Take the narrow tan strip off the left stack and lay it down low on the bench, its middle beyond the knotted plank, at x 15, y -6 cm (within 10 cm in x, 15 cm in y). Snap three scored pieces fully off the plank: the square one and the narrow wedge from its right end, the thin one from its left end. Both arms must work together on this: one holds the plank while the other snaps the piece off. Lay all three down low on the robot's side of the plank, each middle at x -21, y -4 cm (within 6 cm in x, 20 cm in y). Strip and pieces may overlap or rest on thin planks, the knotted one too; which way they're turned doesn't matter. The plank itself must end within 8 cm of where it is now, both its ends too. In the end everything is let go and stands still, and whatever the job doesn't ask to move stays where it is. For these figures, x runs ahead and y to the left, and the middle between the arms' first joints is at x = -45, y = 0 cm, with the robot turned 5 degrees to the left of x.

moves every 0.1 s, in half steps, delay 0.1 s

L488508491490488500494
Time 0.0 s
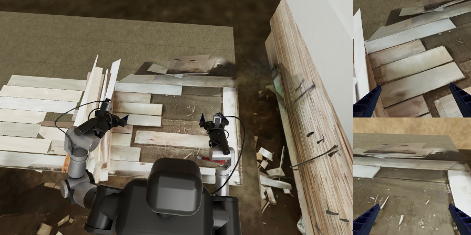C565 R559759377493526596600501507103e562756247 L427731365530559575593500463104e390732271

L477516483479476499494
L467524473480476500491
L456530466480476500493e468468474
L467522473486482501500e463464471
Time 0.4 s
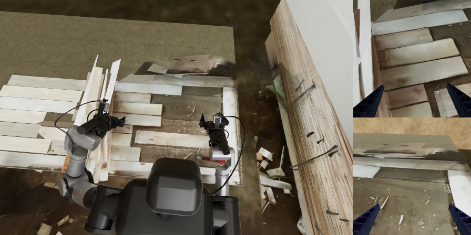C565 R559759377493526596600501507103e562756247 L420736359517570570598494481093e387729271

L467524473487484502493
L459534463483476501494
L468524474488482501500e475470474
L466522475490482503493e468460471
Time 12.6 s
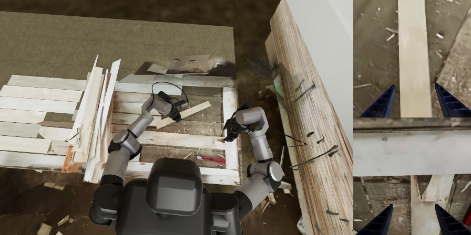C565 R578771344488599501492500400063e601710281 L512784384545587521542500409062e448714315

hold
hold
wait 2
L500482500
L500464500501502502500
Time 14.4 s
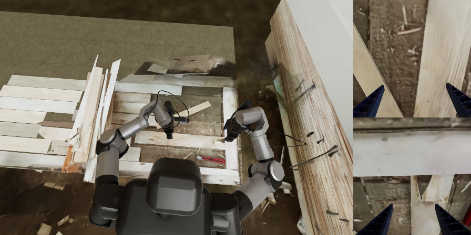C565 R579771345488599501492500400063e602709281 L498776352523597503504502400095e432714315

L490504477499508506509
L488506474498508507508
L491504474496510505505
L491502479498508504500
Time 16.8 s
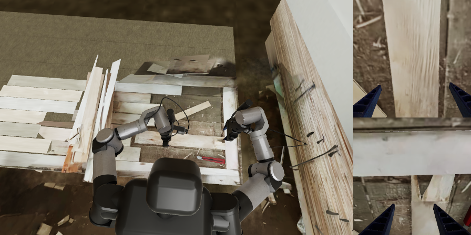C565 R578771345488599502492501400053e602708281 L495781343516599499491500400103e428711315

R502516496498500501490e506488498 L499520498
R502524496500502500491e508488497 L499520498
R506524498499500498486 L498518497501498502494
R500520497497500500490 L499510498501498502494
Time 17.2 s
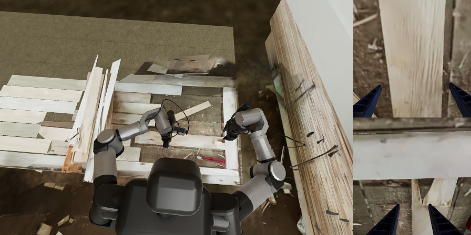C565 R579775345488599502492501400040e603708281 L494784343516599499493500400101e429713314

R502518499499502498495 L500506497
R502514499500500500490 L500506497498502501464
R502514496498500501491 L500504497498502501465
R502516496498500501495e504494499 L499502498500500500479
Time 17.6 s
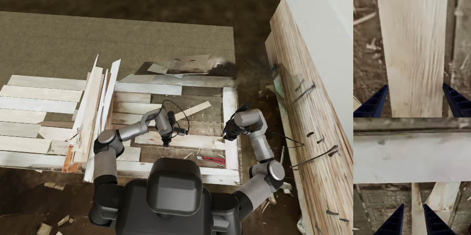C565 R579777345488599501492500400027e602708281 L494785343516599499492500400079e429714314

R500516497e504492499 L499502498500500500484
R504508499 L500502500500500500484
L500500500500500500484
L500498500
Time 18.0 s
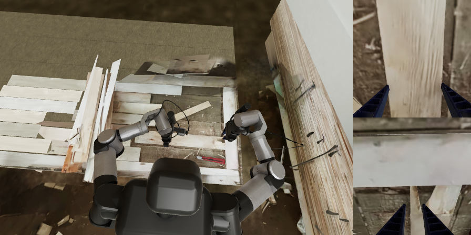C565 R579779345488599501492500400026e603708281 L494785343516599499492500400079e429714314

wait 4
R502516499
R504532499
R504534495
R502524496
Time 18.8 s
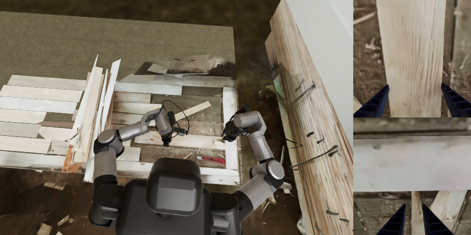C565 R579783345488599501492500400026e602709281 L494785343515599499492500400079e429714314

R500514497
R500510497
R500506497500500500474
R500504497500500500474
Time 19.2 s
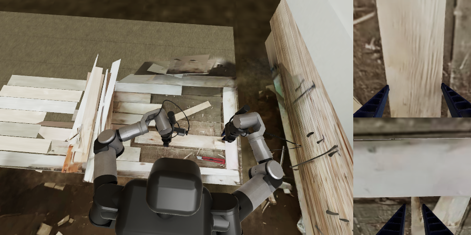C565 R579785345487599501492500400013e602710281 L494785343515599499492500400079e429713314

R502502499500500500488
R502502499499500498489
R502502499499500498489
R502502499500500500489
R502496499499500488490
R502488499499500476490
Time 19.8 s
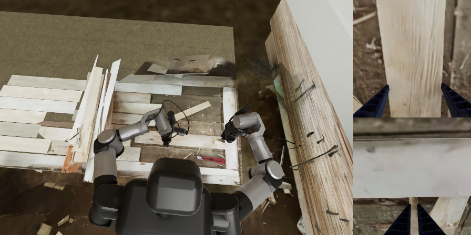C565 R580785344490600500491500400012e601710282 L494784343516599499492500400079e429713314

R500482500497498467490
R498478501498498464490
R504466502499498478490
R508458501500498493490
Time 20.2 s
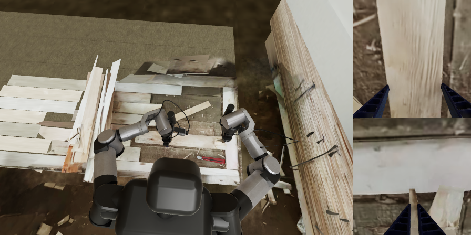C565 R580781344512599499492499400012e599707285 L495784343516599499492500400079e429713314

R508472501
R498488504e506484501
R497496502e503486500
hold
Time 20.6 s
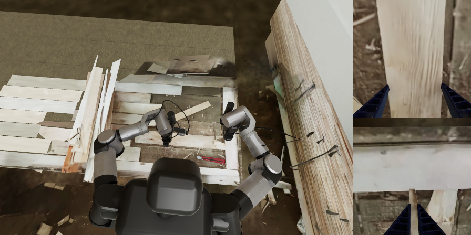C565 R581778344512599499492500400012e600705285 L495784343516599499492500400079e429713314

hold
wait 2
R489486486501500504490
R478474471502500509490
R469474456502500509490
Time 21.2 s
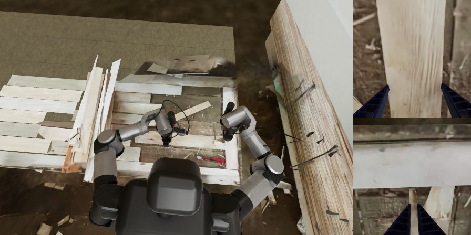C565 R579775342509600499491500400012e602703283 L494784343516599499492500400079e429713314

R462478446500498507490
R462480446499496506490e525474473
R462490446499498506490e523474475
R459498443501498504490
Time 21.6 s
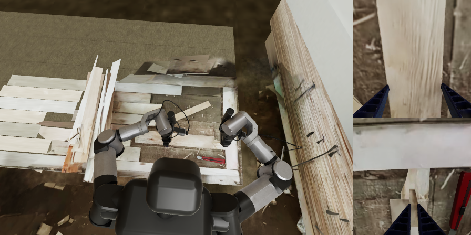C565 R571770331504600500491500400012e607700277 L494784343516599499492500400079e429713314

R457504440499498506490
R458502441500498507490
R458502441500498507490
R460502440500498507490
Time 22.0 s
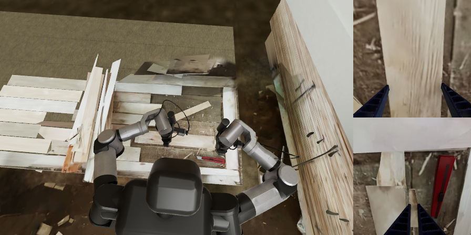C565 R562771320500600500491500400012e610698272 L494784343516599499492500400079e429713314

R458502441500498507490
R457502440499498506490
R457500440499498506490
R458508441500498507490
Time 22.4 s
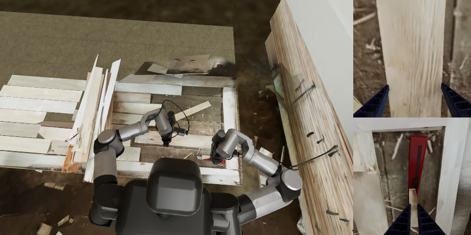C565 R554771308495600500491500400012e612698268 L494784343516599499492500400079e429713314

R458514441500498507490
R462516443499498506490
R473528458499498506490
R483536471
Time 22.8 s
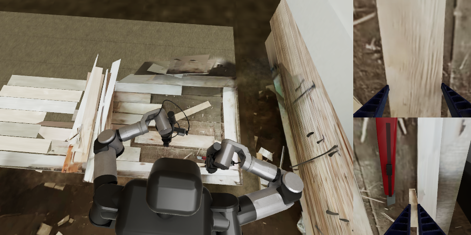C565 R546774299491600502491501400012e613700265 L494784343516599499492500400079e429713314

R487534477498498504490
R489528483
R492524483
R492520486498500504490
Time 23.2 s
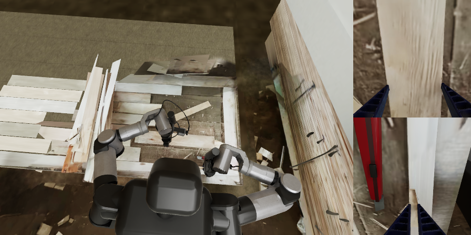C565 R545780296490599502492501400012e613703263 L494784343516599499492500400079e429713314

R493516488
R497514490
R497510492
R497510492
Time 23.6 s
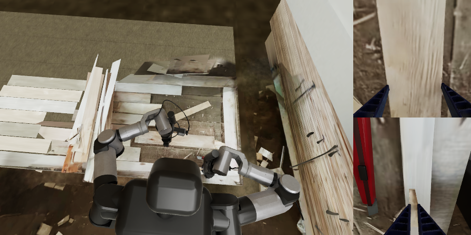C565 R544782295488599502492501400012e613704262 L494784343516599499492500400079e429713314

R499514496
R499514496
R499508496498500501516
R499504496498500501516
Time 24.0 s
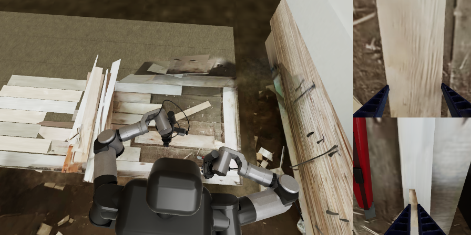C565 R544784295488599502492501400014e613705262 L494784343516599499492500400079e429713314

R499502496500500500512
R499502496
R498502494
R499502496
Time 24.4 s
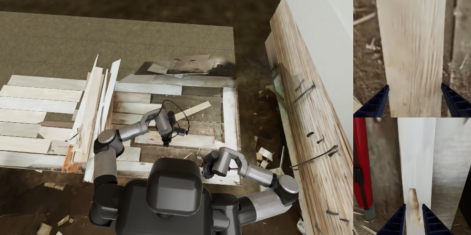C565 R544784295488599502492501400026e613705262 L494784343516599499492500400079e429713314

hold
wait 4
R500478500
R500458500
R519456528502500499510
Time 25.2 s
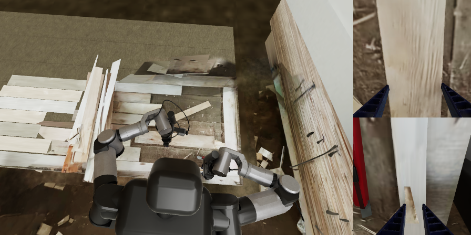C565 R544781293488599500492499400026e614703262 L494784343516599499492500400079e429713314

R538466549502500499510
R537476552502502499506
R537484552503502500510
R544490557503502500509
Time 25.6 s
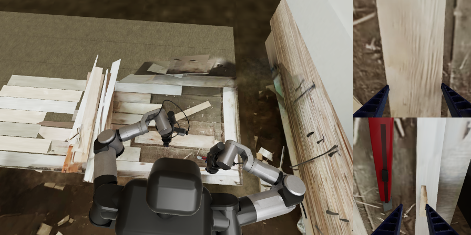C565 R550776301487599500493499400039e615698263 L494784343516599499492500400079e429713314

R544492557502504499505
R544494557502502499509
R546498560502502499509
R542498556500502500505
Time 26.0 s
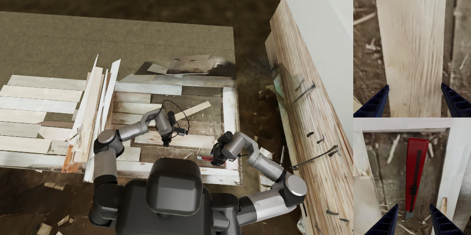C565 R560775313488599501493500400052e614697264 L494784343516599499492500400079e429713314

R540500555501502502510
R542504556503502500509
R539504551502502499505e491520517
R524502532e492518513
